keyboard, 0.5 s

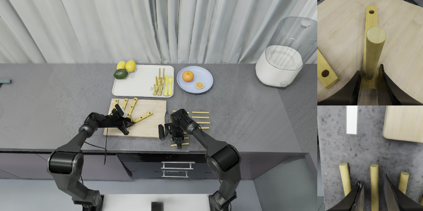R 69 930 417, 1 100 0, -8 0 100, 24. L -170 906 500, 60 71 37, 51 1 -86, 18. Camera 942, -2 83 56, 100 3 0

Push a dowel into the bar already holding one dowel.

R> r2 s1 x24 L> x18
